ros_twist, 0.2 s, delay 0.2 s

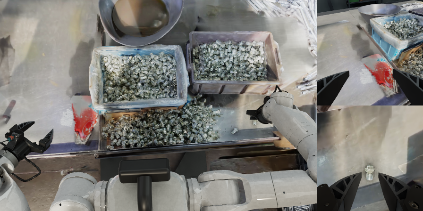R 301 -491 48, 10 -5 -99, -25 -97 3, 33. L 258 406 229, 75 -32 -58, -40 -91 -2, 90. Camera 17 -37 1169, 32 -1 -95, -4 -100 -1

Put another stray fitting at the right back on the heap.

right_twist: {linear: {x: 0.000, y: -0.005, z: -0.049}, angular: {x: 0.00, y: 0.00, z: 0.00}}
right_gripper: {position: 0.034}
left_twist: {linear: {x: 0.000, y: 0.000, z: 0.000}, angular: {x: 0.00, y: 0.00, z: 0.00}}
left_gripper: {position: 0.090}
